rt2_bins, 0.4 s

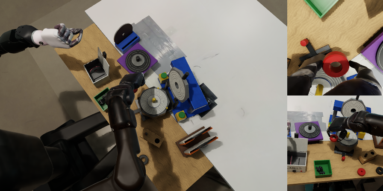R 483 62 124, -1 0 -100, 58 81 -1, 43, tips -19 78 183, -19 136 191, -27 87 128, -44 92 126, -64 97 121. L 423 298 294, 100 8 0, 7 -96 27, 0, tips -2 112 160, -3 141 166, 13 111 115, 30 104 112, 46 110 111. Camera 399 -187 917, 13 24 -96, 85 -52 -1

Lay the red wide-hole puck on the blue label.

0 150 91 148 128 128 90 255 128 128 128 128 128 128 128 128 128 128 128 128 128 128 128 128 128 128 128 128 128 255 128 128 128 128 128 128 128 128 128 128 128 128 128 128 128
